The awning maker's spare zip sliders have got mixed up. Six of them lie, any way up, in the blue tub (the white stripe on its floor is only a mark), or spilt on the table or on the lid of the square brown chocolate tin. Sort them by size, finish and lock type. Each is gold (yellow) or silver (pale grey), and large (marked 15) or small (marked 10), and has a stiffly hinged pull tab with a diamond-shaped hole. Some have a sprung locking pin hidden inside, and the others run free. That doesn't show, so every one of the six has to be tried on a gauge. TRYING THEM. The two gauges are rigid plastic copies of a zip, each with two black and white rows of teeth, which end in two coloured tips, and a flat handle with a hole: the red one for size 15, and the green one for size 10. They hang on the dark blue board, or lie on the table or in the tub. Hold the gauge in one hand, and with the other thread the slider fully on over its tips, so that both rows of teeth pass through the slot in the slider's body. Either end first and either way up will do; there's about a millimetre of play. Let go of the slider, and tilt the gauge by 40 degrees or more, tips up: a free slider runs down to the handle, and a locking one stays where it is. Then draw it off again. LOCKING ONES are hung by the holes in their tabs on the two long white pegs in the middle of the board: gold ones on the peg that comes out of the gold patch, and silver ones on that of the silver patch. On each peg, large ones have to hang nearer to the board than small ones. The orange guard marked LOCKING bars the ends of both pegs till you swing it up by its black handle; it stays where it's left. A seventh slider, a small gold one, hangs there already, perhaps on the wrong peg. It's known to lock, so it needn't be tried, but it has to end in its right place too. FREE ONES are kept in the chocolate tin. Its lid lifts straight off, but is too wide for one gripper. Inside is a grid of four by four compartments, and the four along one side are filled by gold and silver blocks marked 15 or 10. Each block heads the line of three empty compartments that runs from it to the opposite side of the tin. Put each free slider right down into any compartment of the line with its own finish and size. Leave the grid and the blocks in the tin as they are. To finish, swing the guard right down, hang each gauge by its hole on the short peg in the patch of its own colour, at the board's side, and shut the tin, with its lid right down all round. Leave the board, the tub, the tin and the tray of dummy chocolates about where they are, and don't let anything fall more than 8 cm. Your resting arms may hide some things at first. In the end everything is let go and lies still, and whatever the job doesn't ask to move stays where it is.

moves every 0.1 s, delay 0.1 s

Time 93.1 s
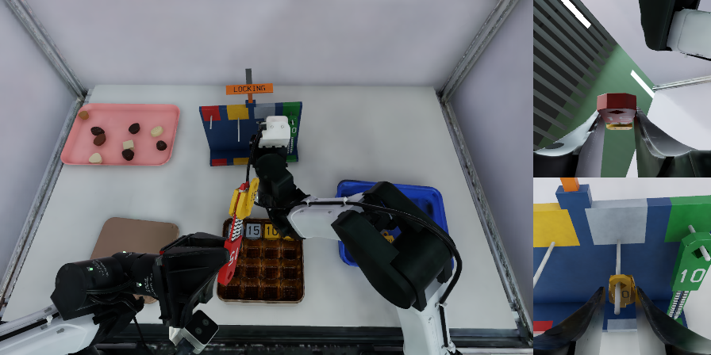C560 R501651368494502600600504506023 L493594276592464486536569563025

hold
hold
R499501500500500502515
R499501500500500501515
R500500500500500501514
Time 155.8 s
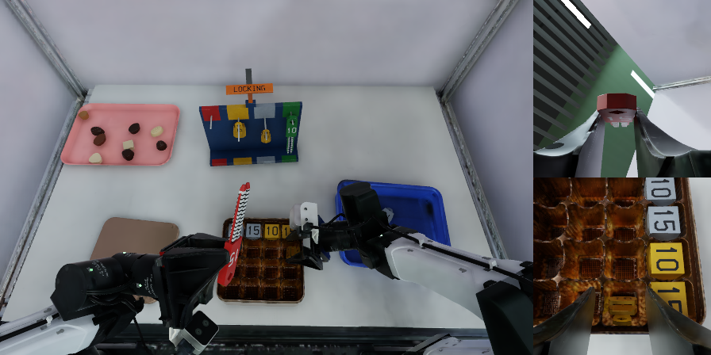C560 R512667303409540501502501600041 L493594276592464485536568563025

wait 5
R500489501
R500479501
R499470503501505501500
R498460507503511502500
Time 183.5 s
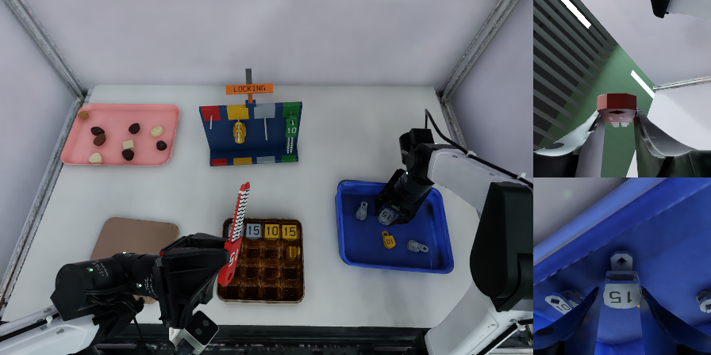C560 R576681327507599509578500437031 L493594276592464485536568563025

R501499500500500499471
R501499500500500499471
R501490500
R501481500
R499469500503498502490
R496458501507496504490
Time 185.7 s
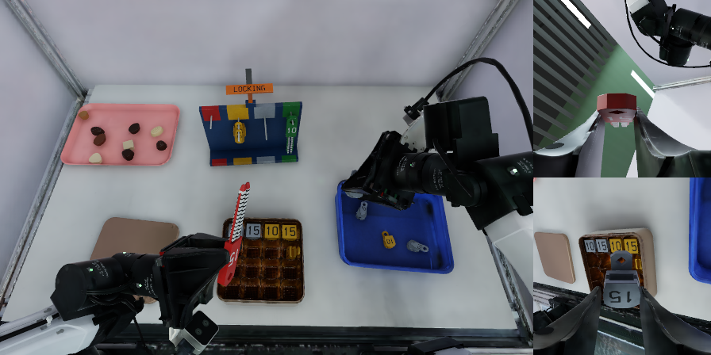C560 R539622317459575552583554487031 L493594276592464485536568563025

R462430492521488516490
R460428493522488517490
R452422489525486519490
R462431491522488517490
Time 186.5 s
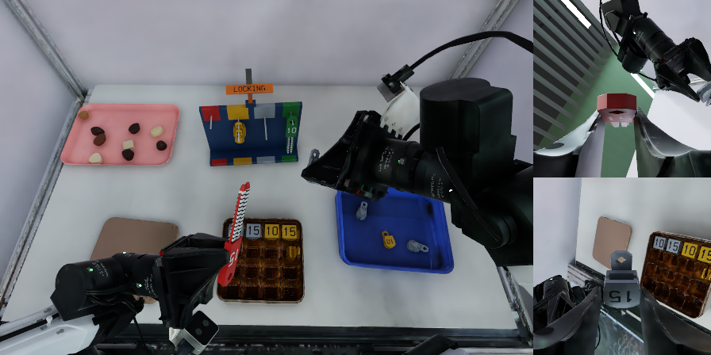C560 R518597310435551557570569518031 L493594276592464485536568563025

R467429490524489518490
R462422486527487520490
R471430488524489518490
R475434490525490518490
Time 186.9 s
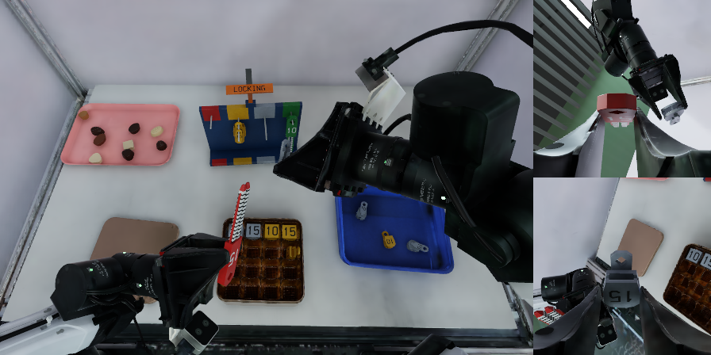C560 R508586306424536555560572535031 L493594276592464485536568563025

R476437489525490519490
R478448485523490517490
R483460484520492515490
R492474486516495512490
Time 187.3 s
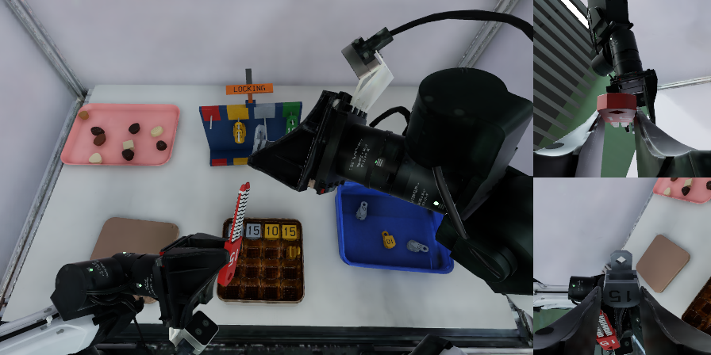C560 R500577304417520552549572550031 L493594276592464485536568563025

R496478487514496510490
R498475488513497510490
R499474489513497510490
R499476489512497510490
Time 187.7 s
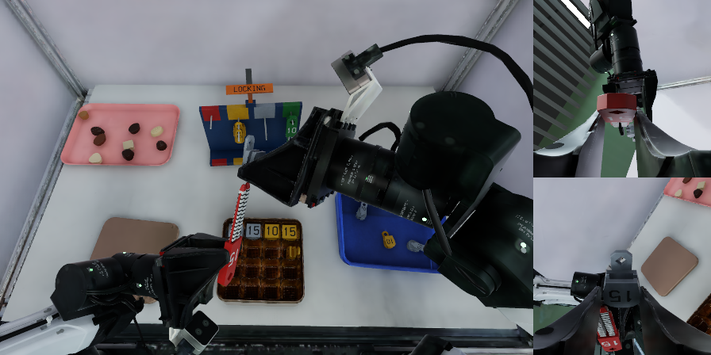C560 R498579301415515550544571554031 L493594276592464485536568563025

R499478490512497509490
R500476491511498508490
R500477492510498507490
R501478492509498507490
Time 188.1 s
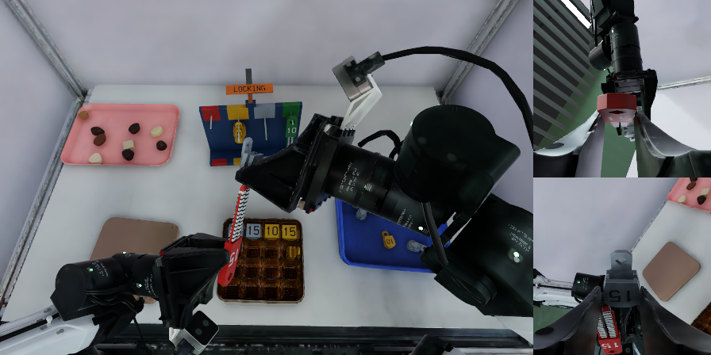C560 R497578300414512550543571556031 L493594276592464485536568563025

R502478493509497506490
R502478492508497506490
R502478492508497506490
R502479493508497506490
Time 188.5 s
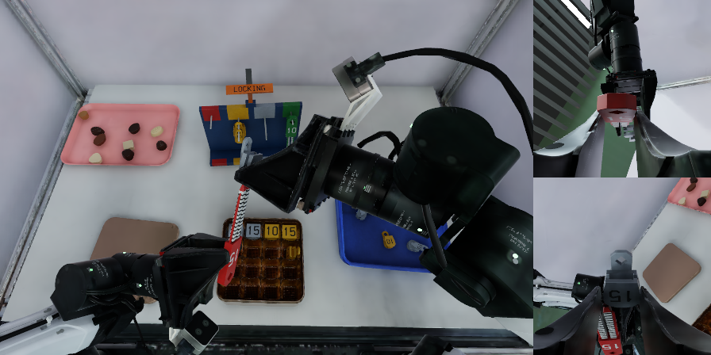C560 R497578300414511551542571557031 L493594276592464485536568563025

R501481493507497505490
R500488496505498503490
R498497499
R498503502
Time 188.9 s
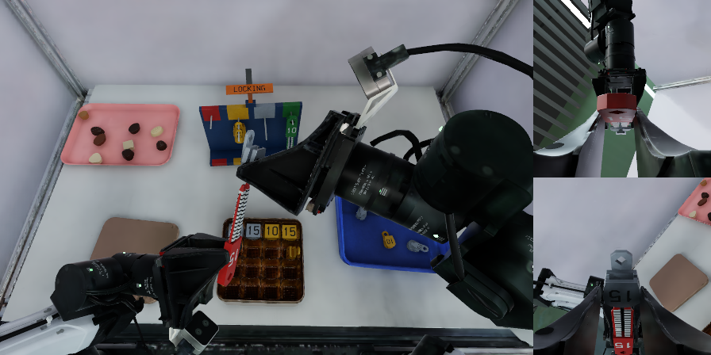C560 R498572298413502549537569562031 L493594276592464485537568563025

R498505502
R498505503
R499505503
R499504503
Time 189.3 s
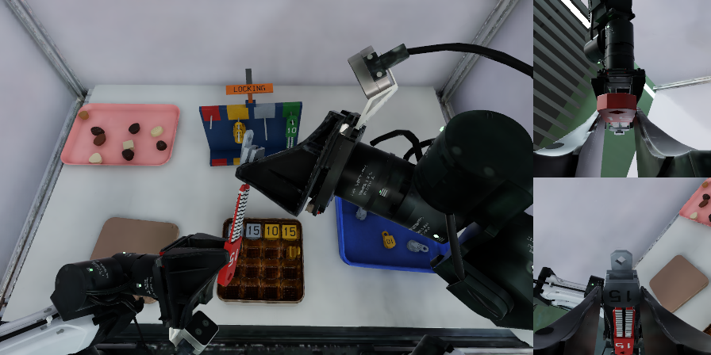C560 R498572298413501549537568563031 L493594276592464485537568563025

R499504502
R499503502
R500502501
hold
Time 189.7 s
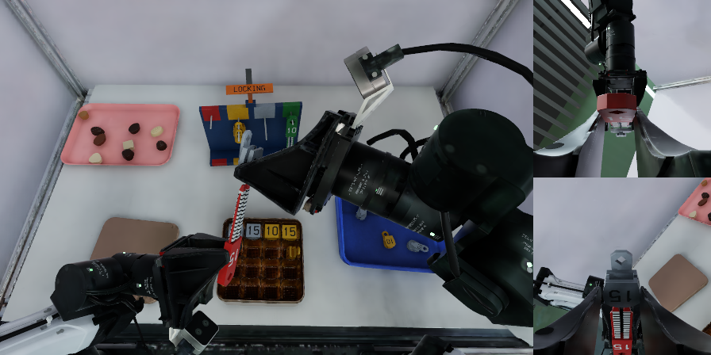C560 R497573298413502549537568563031 L493594276592464485537568563025

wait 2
R500501499499500500490
R498502498499499500490
R498503497
R499504496
R499505495
R500505495499499499490
R500505494
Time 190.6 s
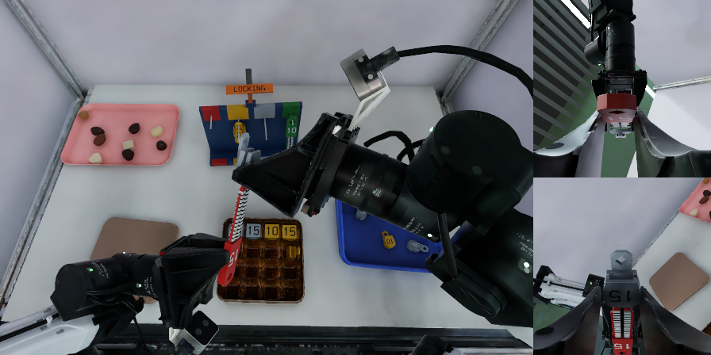C560 R496573298412503548537568563031 L493594276592464485537568563025

R500504494499498500490
R500505494
R500506494
R500507493
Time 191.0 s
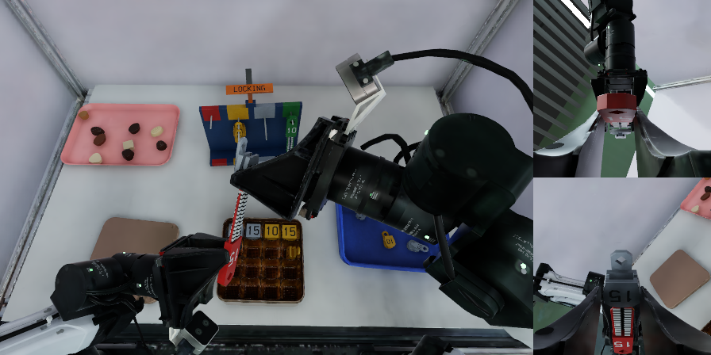C560 R496574297412504547537569563031 L493594276592464486536568563025

R499507492
R499507492501500501490
R499506492
R499503494502502502490
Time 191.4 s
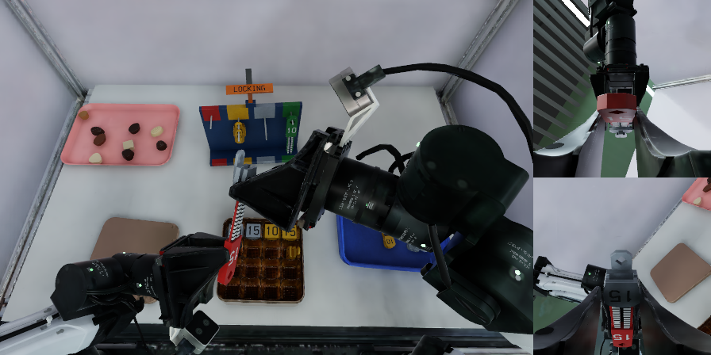C560 R495577295411506545536569563031 L493594276592464486536569563025

R499503494502503502490
R499502496502502502490
R500502497
hold
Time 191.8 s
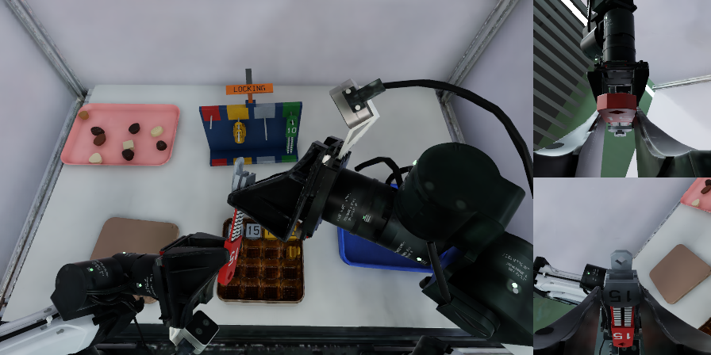C560 R495578293412505547537569563031 L493594276592464486536569563025

hold
hold
R499503496501500501507
R499507493
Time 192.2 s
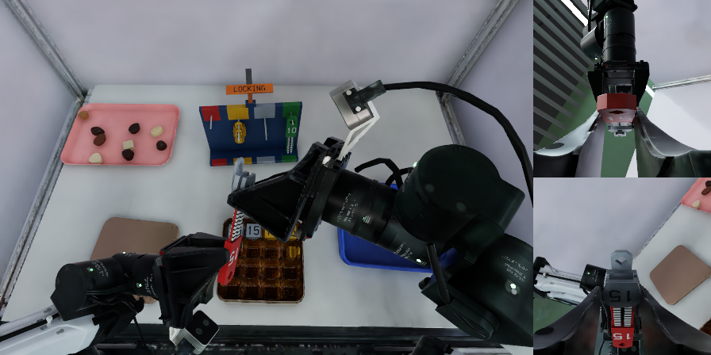C560 R495578293412504548537568563031 L493594276592464486536569563025

R498509491
R497510492
R498507495500501500500
R498507496
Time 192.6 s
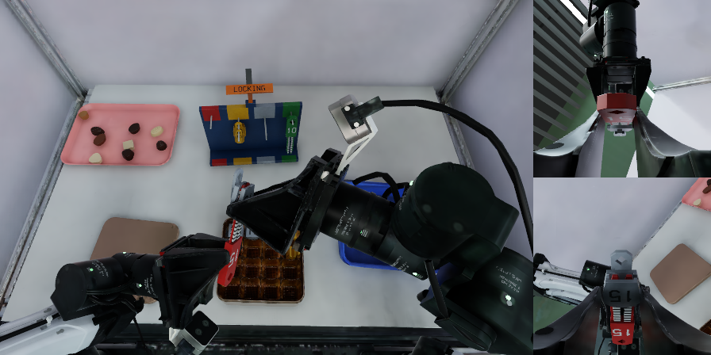C560 R495580291412503548537568563031 L493594276592464485536568563025

R498508495
R497509494
R497509494500501500500
R498508495
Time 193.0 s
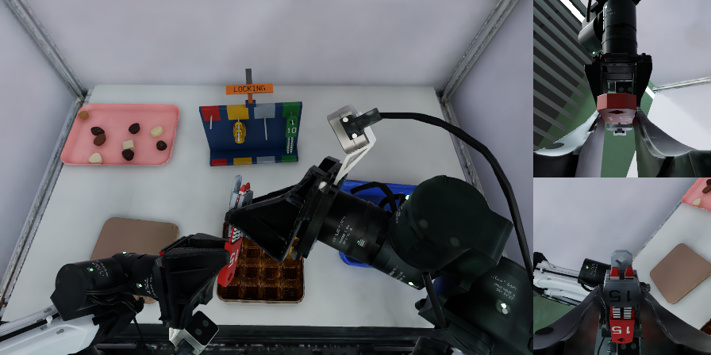C560 R494582289413502549537568563031 L493594276592464485537568563025

R498506497
R499504499
R500502500500500500515
R499502500500500499515
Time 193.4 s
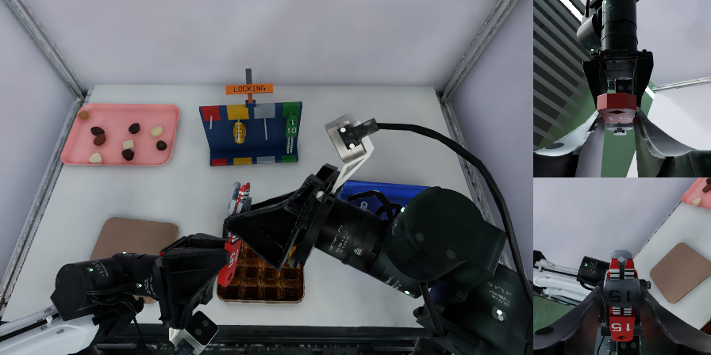C560 R494583288413502549537568563032 L493594276592464485537568563025

R499502500500500500512
hold
hold
hold
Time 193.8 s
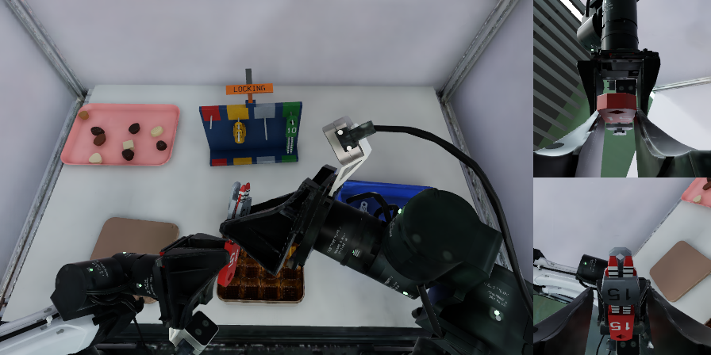C560 R494584288413503548537568563045 L493594276592464485537568563025

hold
hold
hold
hold
hold
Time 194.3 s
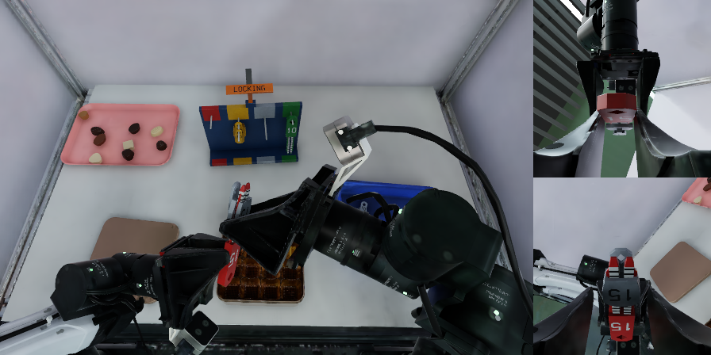C560 R493584288413502548537568563045 L493594276592464485537568563025

hold
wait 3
R501501501500500499460
R501500501500500499460
R501501500500500499468
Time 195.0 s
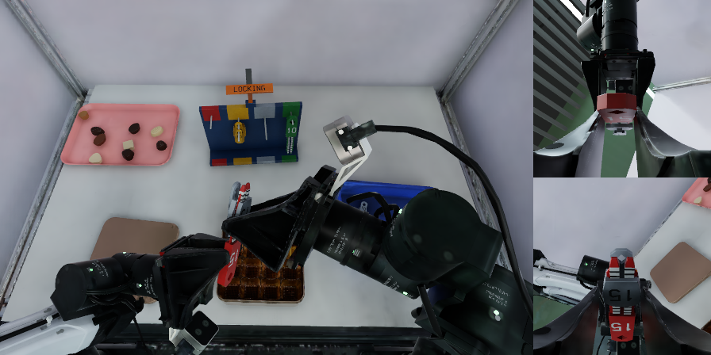C560 R493584288413502549537568564032 L493594276592464485537568563025

R500500500499500500471
R500501500499500500471
R501500500499500500471
R502495505500501500507
R503490508
R505483514
